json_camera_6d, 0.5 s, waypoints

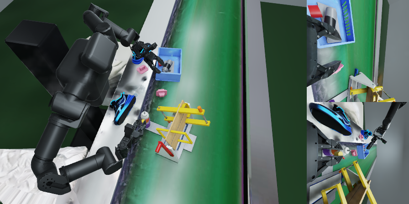R -63 124 1150, 37 -54 76, 92 33 -21, 23. L 67 -248 1395, 73 58 36, -35 77 -54, 80. Camera 1197, -1 -52 -86
{"right": {"position": [-0.063, 0.124, 1.150], "rotation": [0.140, -0.774, -0.618, 0.919, 0.334, -0.210], "gripper": 0.023}, "left": {"position": [0.067, -0.248, 1.395], "rotation": [0.589, -0.265, -0.763, -0.351, 0.767, -0.537], "gripper": 0.080}}

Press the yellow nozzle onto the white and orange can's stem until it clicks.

{"right": {"position": [-0.064, 0.081, 1.129], "rotation": [0.196, -0.746, -0.636, 0.838, 0.465, -0.287], "gripper": 0.000}, "left": {"position": [0.041, -0.197, 1.355], "rotation": [0.514, -0.219, -0.829, -0.528, 0.681, -0.508], "gripper": 0.080}}
